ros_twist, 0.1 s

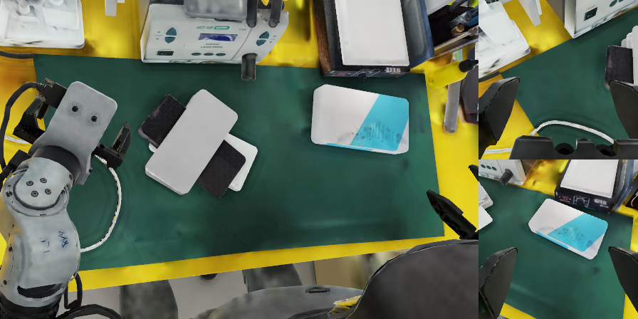R 171 -269 181, 72 37 -60, 41 -91 -7, 82. L 258 214 107, 69 -31 -65, -45 -89 -5, 82. Camera 135 208 684, 11 -30 -95, 0 -95 30

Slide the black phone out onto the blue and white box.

right_twist: {linear: {x: 0.000, y: 0.000, z: 0.000}, angular: {x: 0.00, y: 0.00, z: 0.00}}
right_gripper: {position: 0.082}
left_twist: {linear: {x: 0.002, y: -0.125, z: -0.047}, angular: {x: -0.01, y: -0.01, z: -0.15}}
left_gripper: {position: 0.082}
